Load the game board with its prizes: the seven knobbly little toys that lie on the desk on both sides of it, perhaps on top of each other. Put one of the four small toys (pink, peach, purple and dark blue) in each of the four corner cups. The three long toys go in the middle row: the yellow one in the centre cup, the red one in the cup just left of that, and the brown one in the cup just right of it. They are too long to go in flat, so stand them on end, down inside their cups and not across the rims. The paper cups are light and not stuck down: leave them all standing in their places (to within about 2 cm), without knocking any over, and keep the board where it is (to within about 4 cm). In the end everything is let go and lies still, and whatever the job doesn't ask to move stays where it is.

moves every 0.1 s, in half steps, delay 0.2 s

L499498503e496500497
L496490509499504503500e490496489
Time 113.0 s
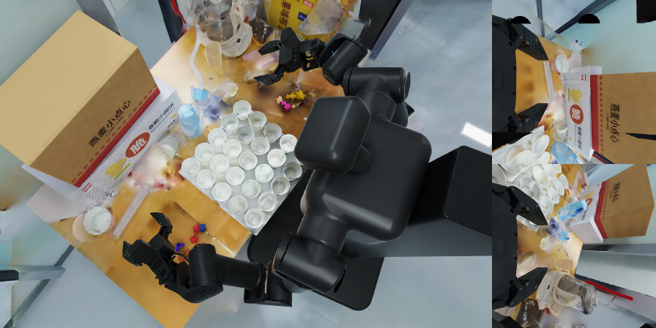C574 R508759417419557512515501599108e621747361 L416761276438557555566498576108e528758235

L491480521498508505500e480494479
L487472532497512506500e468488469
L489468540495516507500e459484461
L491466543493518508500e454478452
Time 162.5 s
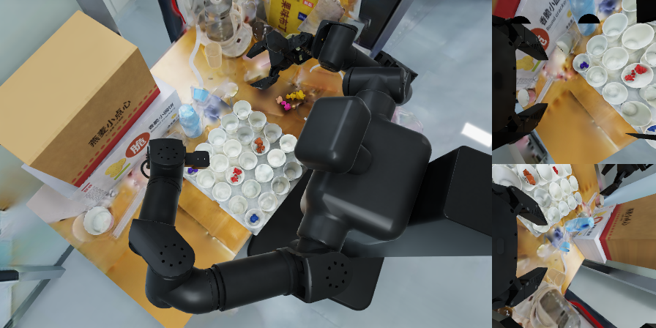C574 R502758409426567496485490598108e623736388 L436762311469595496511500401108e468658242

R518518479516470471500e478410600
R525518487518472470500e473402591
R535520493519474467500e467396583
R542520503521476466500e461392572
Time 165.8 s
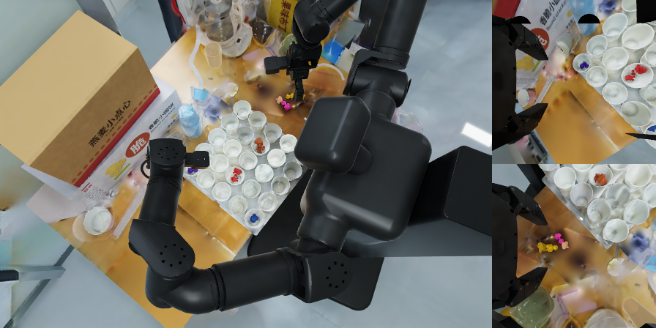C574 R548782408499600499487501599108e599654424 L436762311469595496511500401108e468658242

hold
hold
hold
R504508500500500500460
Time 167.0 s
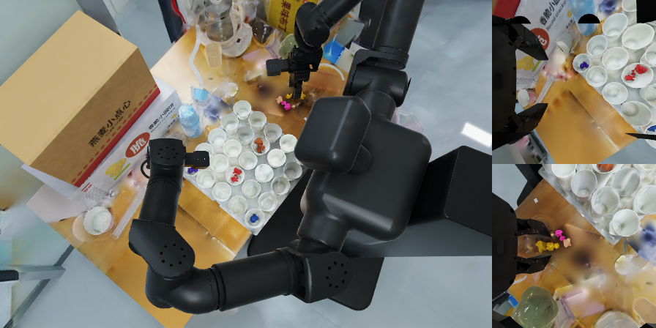C574 R550788408500600500489500599047e599659425 L436762311469595496511500401108e468658242

R500536500
R501534497
R501528497
R500518500
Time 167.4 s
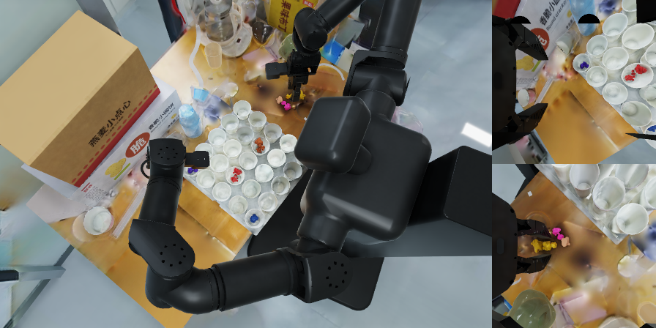C574 R550794409500600500489500599046e599665427 L436762311469595496511500401108e468658242

R500512500
R498506501500500500460
R498502501500502500460
R498500501500500500464
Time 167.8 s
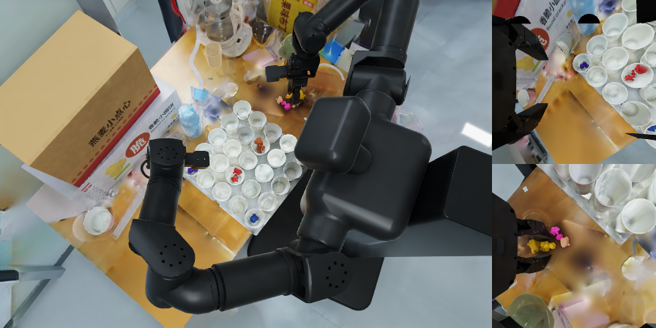C574 R550797408500600500489500599042e599669427 L436762311469595496511500401108e468658242

R498500501500500500468
R498500501501500502468
R500500500501500502468
R500486500
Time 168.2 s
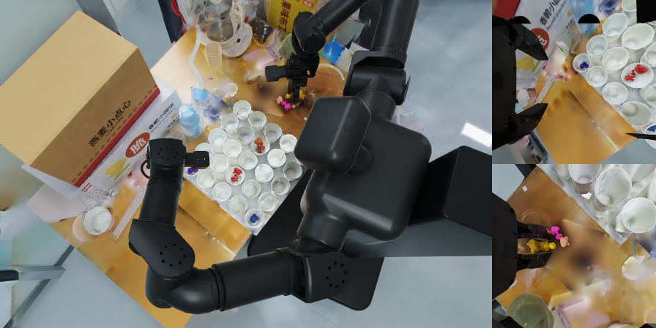C574 R550798409500600500489500599032e599669427 L436762311469595496511500401108e468658242

R500472500
R498438501
R500410500
R497438506
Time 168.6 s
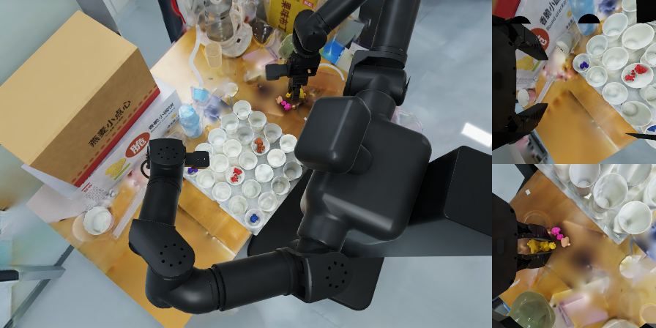C574 R551793408500600500489500599033e599664426 L436762311469595496511500401108e468658242

R497480506
hold
hold
hold
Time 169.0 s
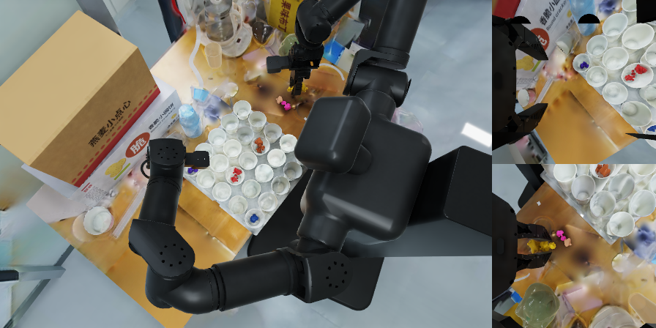C574 R550784409500600500489500599033e599653423 L436762311469595496511500401108e468658242

hold
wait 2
R496484497494494506490
R494468492490488512490
R484454483490484519490
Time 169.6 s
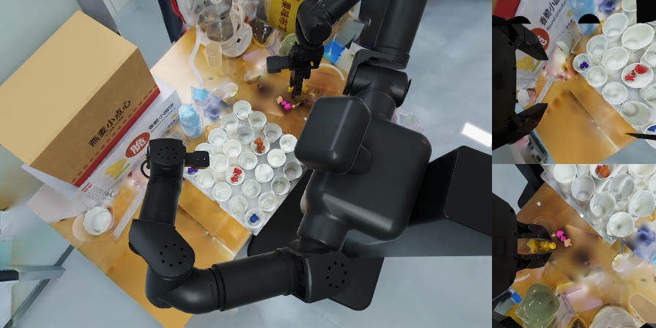C574 R550783408499600499488501599033e600652422 L436762311469595496511500401108e468658242

R477450465485480524490
R470456457486480521490
R468466452488482520490
R469476455489486517490
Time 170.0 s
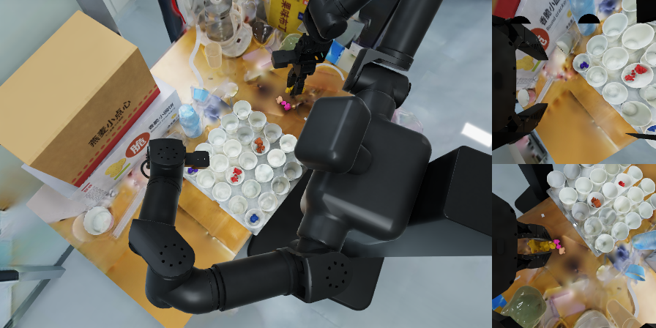C574 R546775402487598488475509596033e606643417 L436762311469595496511500401108e468658242

R472480451490488515490
R467482445490486515490
R463482438488484515490
R475490461492490511490
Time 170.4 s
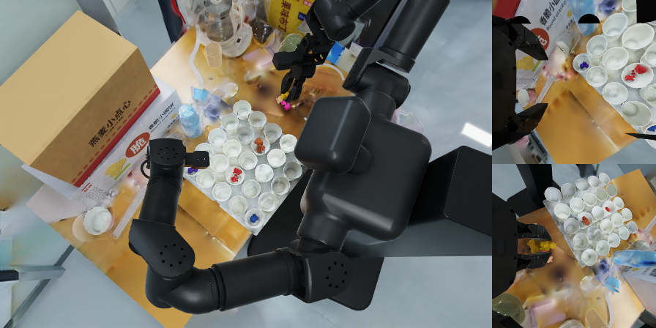C574 R540770392477595478463513592033e610642414 L436762311469595496511500401108e468658242

R475492461494492510490
R467490447491488514490
R459488436488484515490
R475492457491490509490
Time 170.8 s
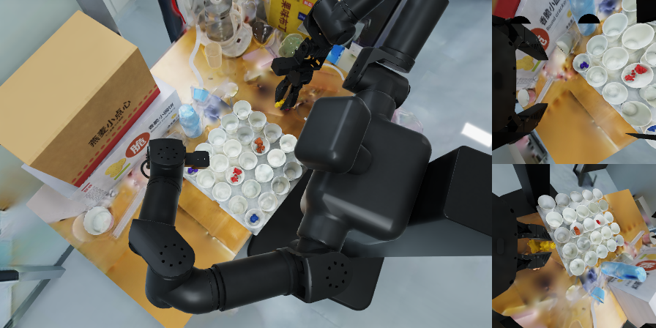C574 R534767382471591470454515588033e611645416 L436762311469595496511500401108e468658242

R475494457492490511490
R467494445491486514490
R461492435488486515490
R472494456492490511490
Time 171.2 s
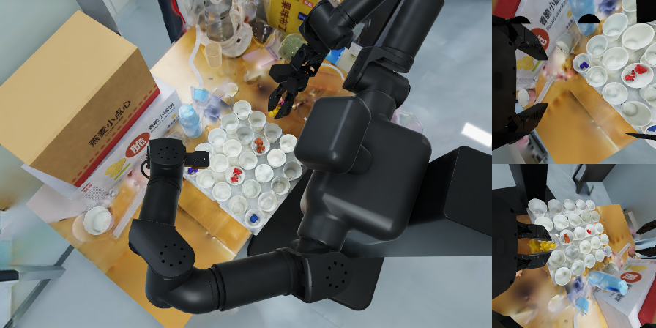C574 R527766372466586461445516582033e610651419 L436762311469595496511500401108e468658242

R472496456492490511490
R465498446490486515490
R462498436488484515490
R478498462493492508490
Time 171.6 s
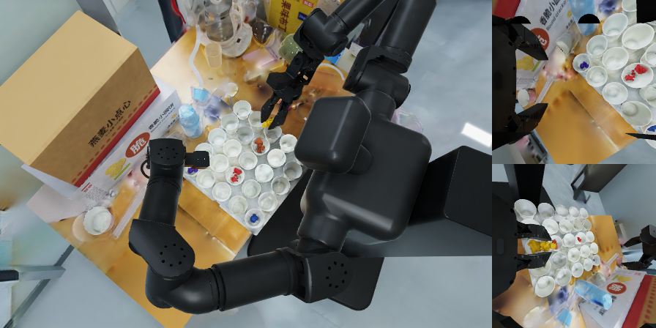C574 R521764361462579452437515576033e608661423 L436762311469595496511500401108e468658242

R475498461490490512490
R467500450489484517490
R468500449488486515490
R468502449484484517490
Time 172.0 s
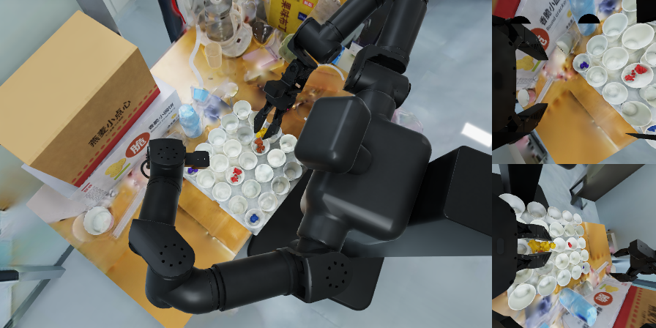C574 R515764351460572443428514568033e607674426 L436762311469595496511500401108e468658242

R463504443483480523490
R467510447481480524490
R473510453480478522490
R480516467482480521490
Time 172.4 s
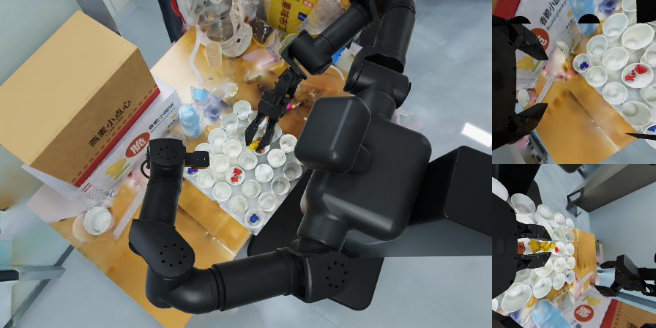C574 R508764340459559430417508555033e605692426 L436762311469595496511500401108e468658242

R482514475482482521490
R490534485489490510490
R491546491496498505490
R496544493
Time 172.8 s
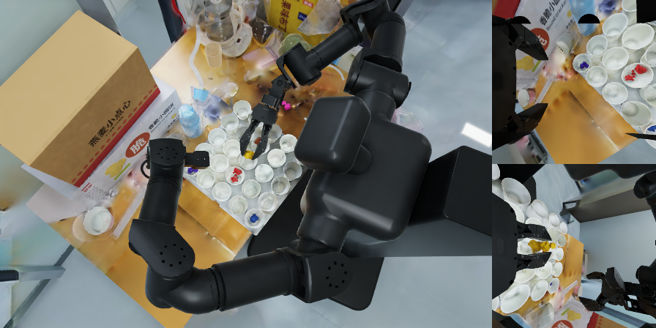C574 R505766333463544418409501542033e604708422 L436762311469595496511500401108e468658242

R499542498
R500536500
R500530500
R500524500
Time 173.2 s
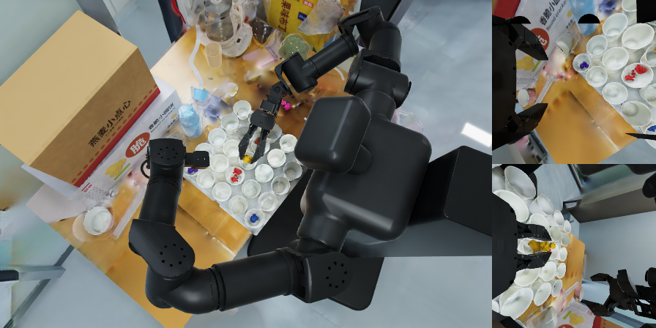C574 R504774332463542417409499541033e604715418 L436762311469595496511500401108e468658242

R500522500
R500514500499500498514
R502506499499500498509
R500490500500500500506
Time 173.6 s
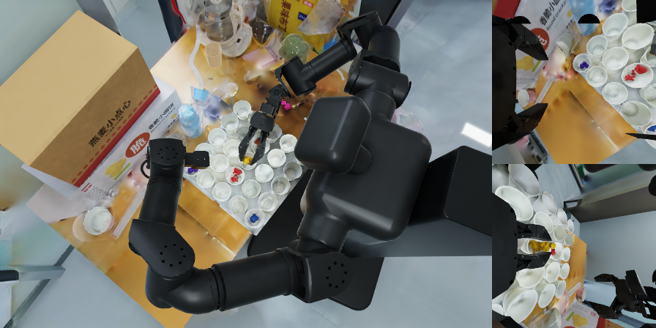C574 R504779332463542417409500541033e603718417 L436762311469595496511500401108e468658242

R500480500
R496456502
R496436502
R496430502501500502505
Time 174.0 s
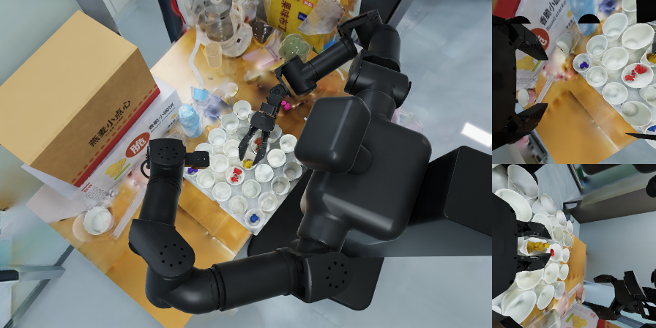C574 R504776332464542417409501540040e604716418 L436762311469595496511500401108e468658242

R496436502501500502505
R496464502
R496490502
hold
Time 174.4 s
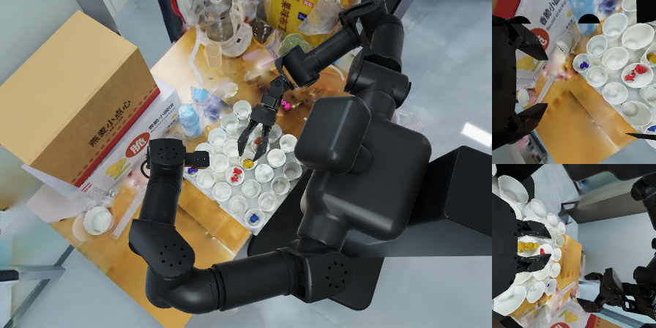C574 R504764332463542417409500540043e604709421 L436762311469595496511500401108e468658242

hold
R500502509504500500500e502490504
R507508530518498504500e506468511
R517512557533494512500e512436519
R526514579546490514500e512408523
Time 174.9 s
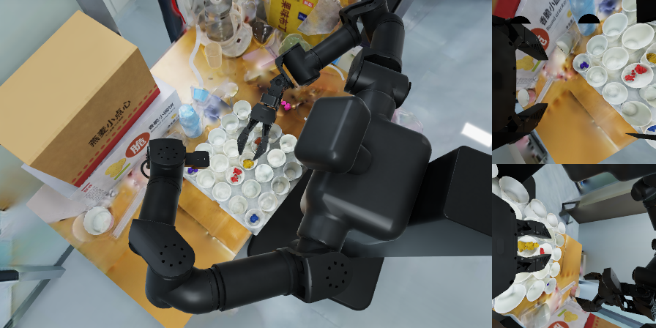C574 R504764333463544418408498540044e604706422 L436762311469595496511500401108e468658242

R534512590556484516500e509384520
R537504591561476517500e503370514
R538496589561470517500e496366505
R539492574558466515500e486366494
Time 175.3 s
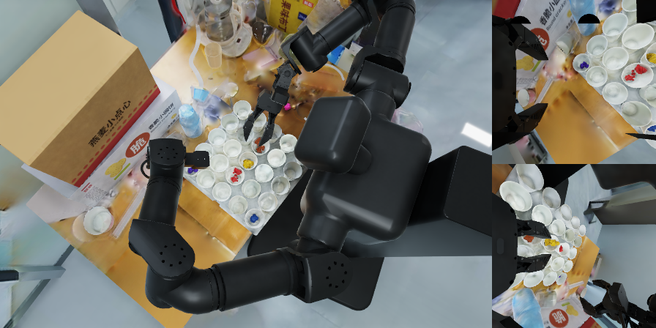C574 R510766350465567434406476526044e605687426 L436762311469595496511500401108e468658242

R541494560553466510500e479378486
R534492543545468508500e478396480
R528492528532474506500e481422481
R517494516520482503500e488452486
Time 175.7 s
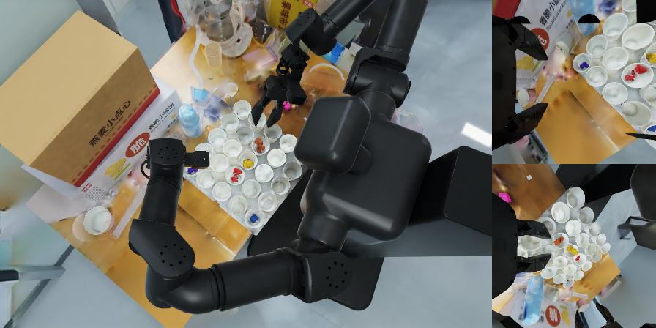C574 R518765364469585458408463491044e603662425 L436762311469595496511500401108e468658242

R507498505507492501500e494480494
hold
hold
hold
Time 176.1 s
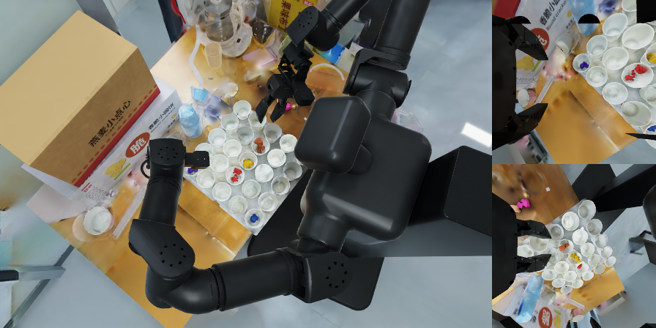C574 R521764367472589465410463477044e601653423 L436762311469595496511500401108e468658242

hold
R506508515506498499500e494490497
R523532551523492497500e479468491
R543554590539482493500e455446483
R560562613551472489500e428434475
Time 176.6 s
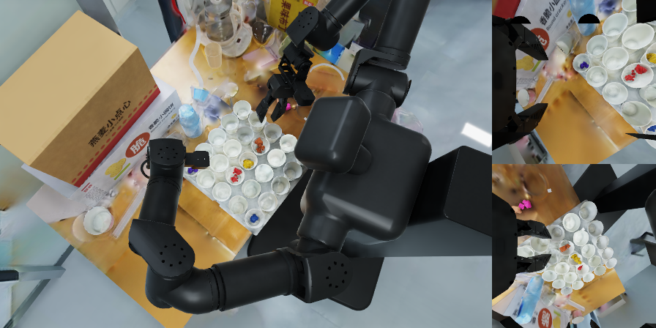C574 R522766370473591469410464474044e599651422 L436762311469595496511500401108e468658242

R565558622554462487500e406432468
R560548604550452487500e393444464
R546536582541448487500e392460462
R534526552527456488500e408476467
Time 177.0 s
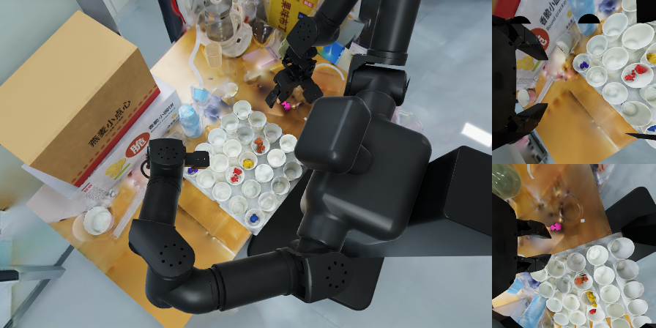C574 R532777393481598498419483443044e585639417 L436762311469595496511500401108e468658242

R519516528514472493500e440490477
R509508509504488495500e475498491
R505502504
hold
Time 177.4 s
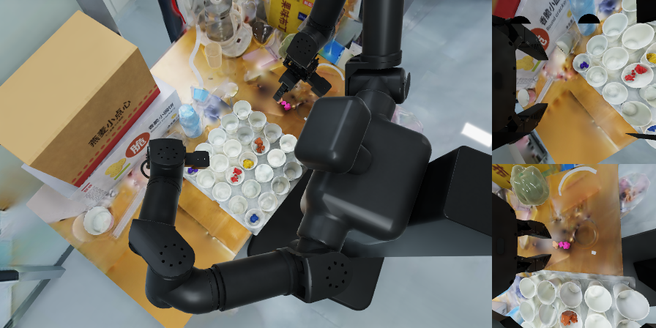C574 R537781402486598510437499423044e569634411 L436762311469595496511500401108e468658242

hold
hold
R500530504
R499560507
R503554501
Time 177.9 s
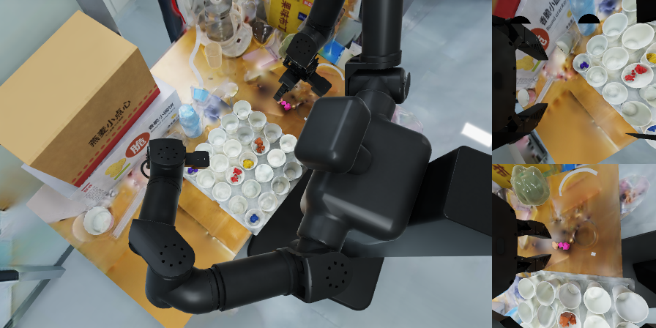C574 R537782403486598511437500422044e568635412 L436762311469595496511500401108e468658242

R504540498
R496536502
R498532501
R498526501
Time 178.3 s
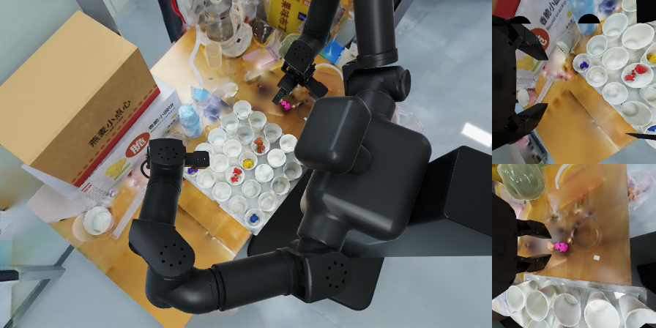C574 R537792404486599511437500422044e564644416 L436762311469595496511500401108e468658242

R497518499
R498512501
R498506501500502500460
R500502500500502500460
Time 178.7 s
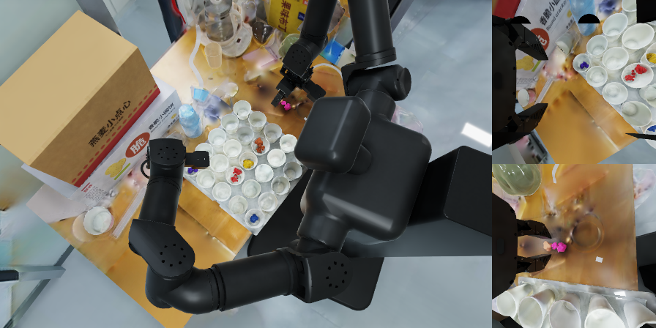C574 R537796404487599511437500422044e562648418 L436762311469595496511500401108e468658242

R499502498500500500466
R499502498500500500473
R499500498500500500473
R500500500500500500473
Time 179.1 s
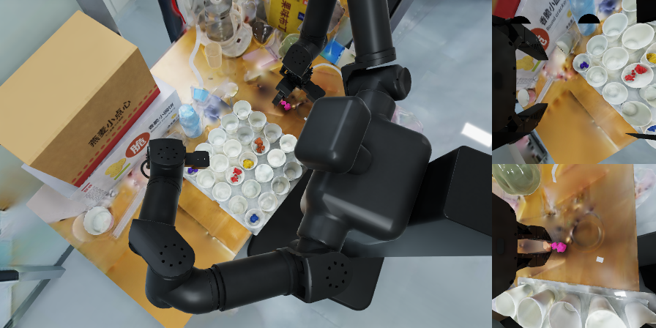C574 R536797404487599511437500422028e562649418 L436762311469595496511500401108e468658242

R500486500
R499472498
R499438498
R500412500
R493438504
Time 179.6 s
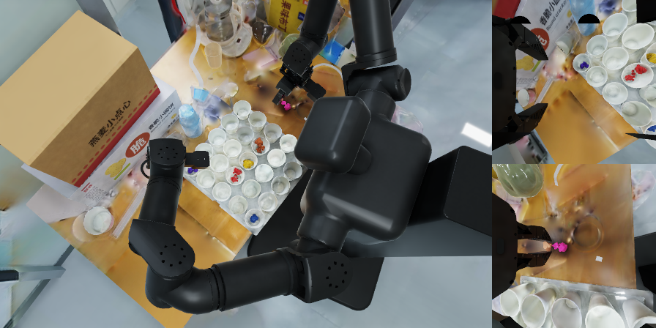C574 R537793404487599511437500422028e564645417 L436762311469595496511500401108e468658242

R493478504
hold
hold
hold
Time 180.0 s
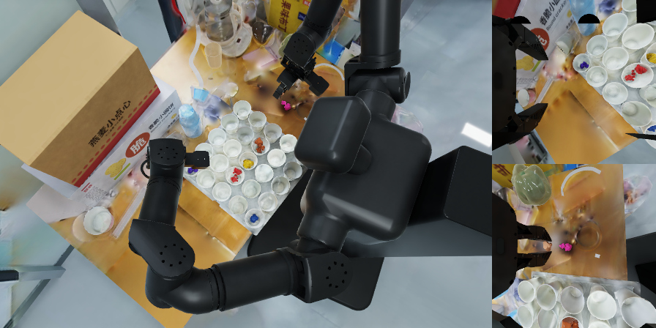C574 R536783404487599511437500422028e568635412 L436762311469595496511500401108e468658242

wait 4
R486478494502496504490
R471458488503490505490
R450458483503488505490
R434468478503490505490
R434476478503490505490
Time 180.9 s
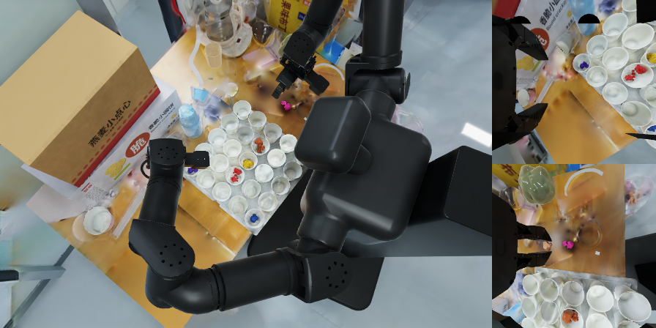C574 R533778402485598511440500420028e568632409 L436762311469595496511500401108e468658242

R434482478503490505490
R433488476505490504490
R435490476505490504490
R436496473502490504490
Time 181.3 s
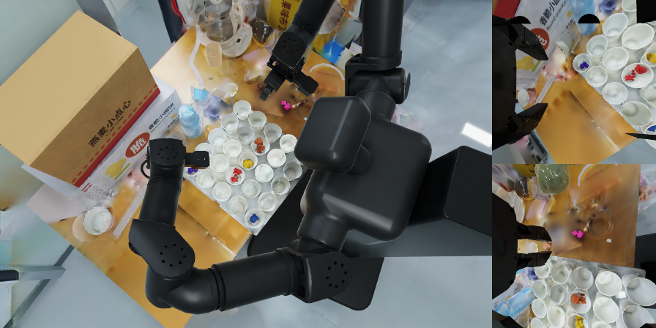C574 R520774398481597512445499416028e565631407 L436762311469595496511500401108e468658242

R432500475503490505490
R454500481502492504490
R461506482502490504490
R452512482505488504490
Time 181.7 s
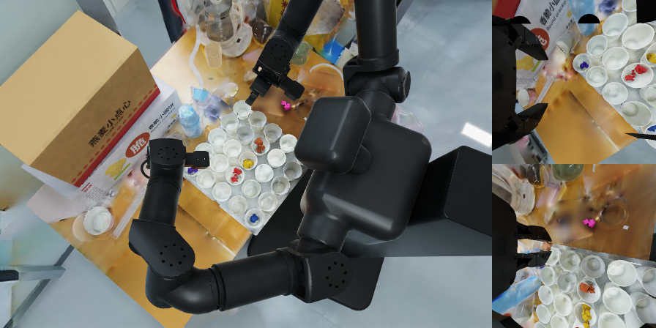C574 R507773393476596512451499413028e558633405 L436762311469595496511500401108e468658242

R458522484505488504490
R471530488504490503490
R487534493501494502490
R495534496
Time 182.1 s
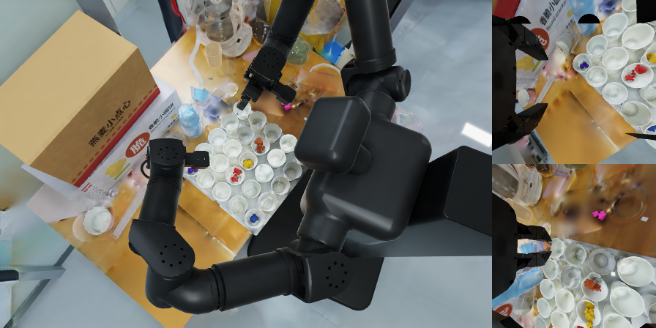C574 R499776390473595513457500410028e552636404 L436762311469595496511500401108e468658242

R502530499
R500526500
R497522499
R499520498
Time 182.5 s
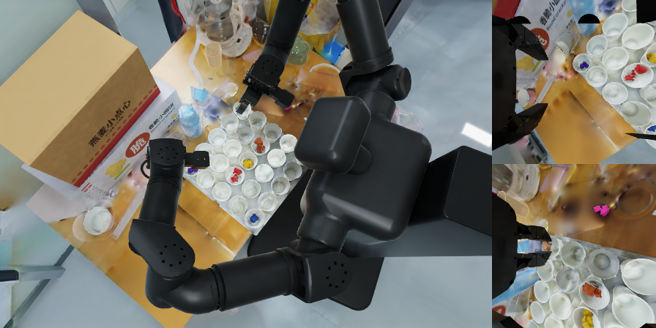C574 R498782389472595512458500409028e547640405 L436762311469595496511500401108e468658242

R499510498500498500514
R499502498500498500507
R497490499
R500480500
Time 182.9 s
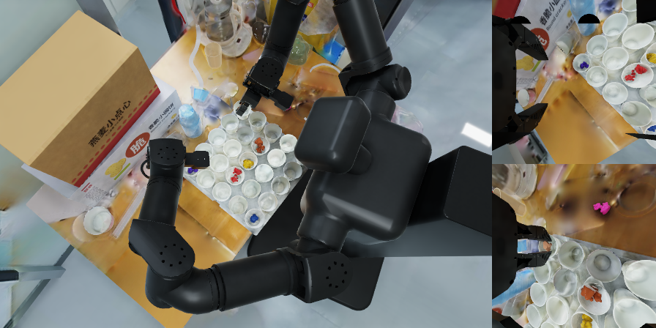C574 R498785389472595512459499409029e545642405 L436762311469595496511500401108e468658242

R498456501
R501436502
R495430503501500502508
R495434503501502502508
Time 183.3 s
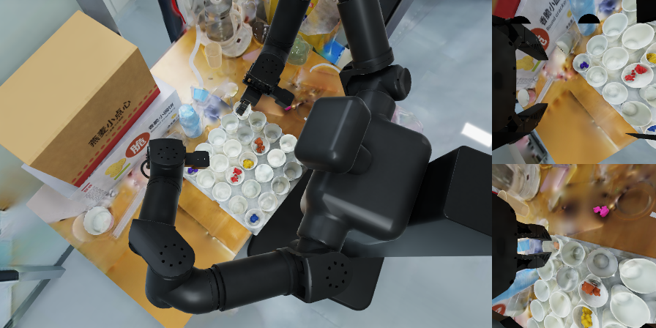C574 R499779389472595512459499409033e548638404 L436762311469595496511500401108e468658242

R497462504503502501506
R497486504
hold
hold
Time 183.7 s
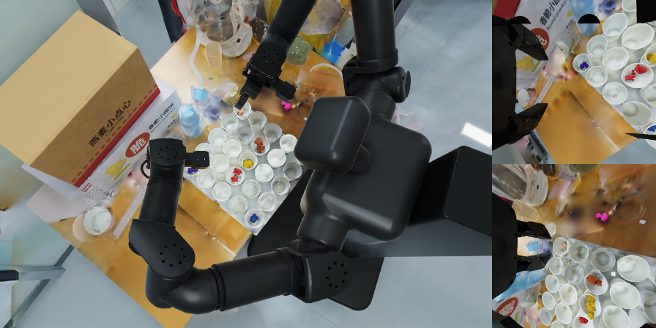C574 R498769389472595513459500409040e556631402 L436762311469595496511500401108e468658242

hold
R519506515498506496500e511502508
R571520544494524489500e536506526
R634540565488546481500e566516549
R679554552480558475500e587526558
R688558518476558472500e591534556
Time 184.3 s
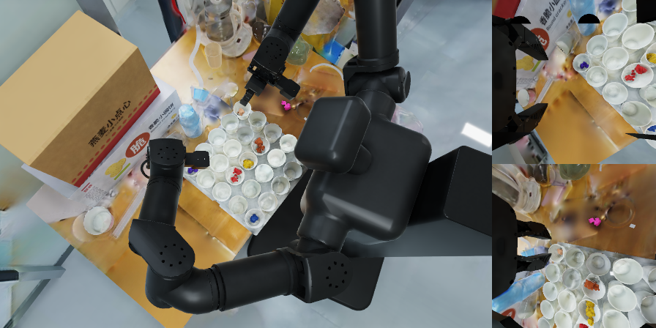C574 R508771395478597513448500414040e560632406 L436762311469595496511500401108e468658242

R663550484476548476500e581536546
R606530473481530485500e553526528
R543512487492514493500e523510510
R508502498
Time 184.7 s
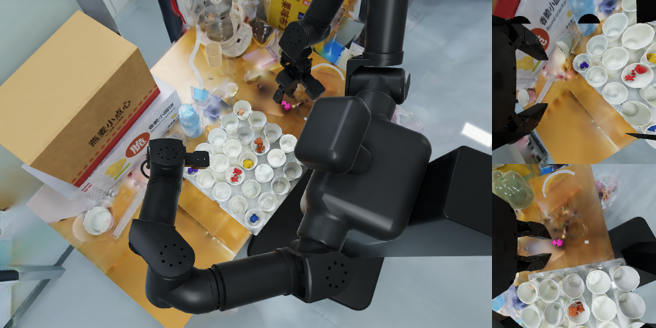C574 R542782397498600502421500438040e575638415 L436762311469595496511500401108e468658242

hold
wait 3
R502530499500510500500
R504560498500520500500
R508550494497514499500
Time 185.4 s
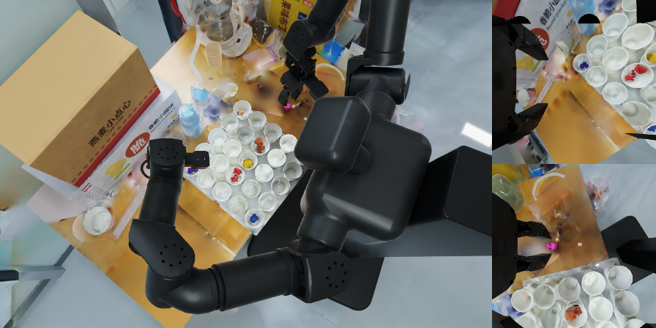C574 R544783397500600500418500443040e578640417 L436762311469595496511500401108e468658242

R506536494
R498534501
R500532500
R502528499
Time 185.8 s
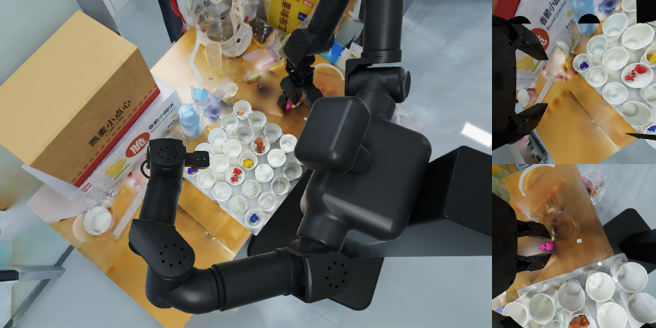C574 R545792396500600500414500449040e577649422 L436762311469595496511500401108e468658242

R500518500
R500512500
R498506501500500500460
R498502501500500500460
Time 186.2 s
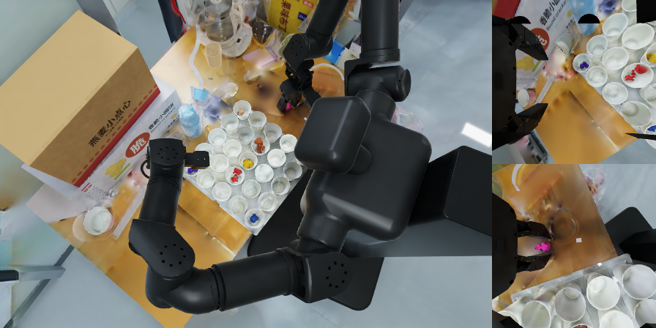C574 R545797396500600499414500449040e576654424 L436762311469595496511500401108e468658242

R499502503500500500470
R499502503500500500475
R500500500500500500475
R500500500500500500475
